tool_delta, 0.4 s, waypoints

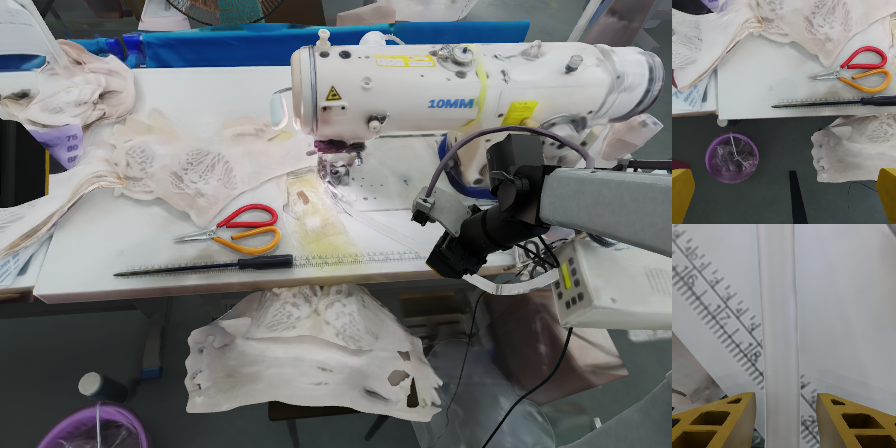R 192 537 310, -31 92 23, 56 -2 83, 30. L -285 246 200, -2 87 49, 100 -1 6, 94. Camera 554, 4 83 56, 100 -4 0

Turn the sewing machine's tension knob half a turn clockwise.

R500498506501498499501 L500500500500500500500
